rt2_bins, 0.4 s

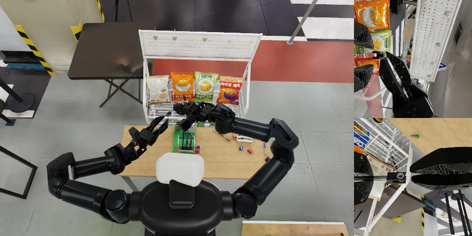R 530 24 354, 50 60 -63, 41 47 78, 8. L 465 76 349, 77 -64 1, -63 -76 17, 33. Camera -112 20 1347, 50 -1 -86, 0 -100 1

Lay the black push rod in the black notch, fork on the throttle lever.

0 128 128 128 128 128 128 255 138 121 129 132 128 126 169
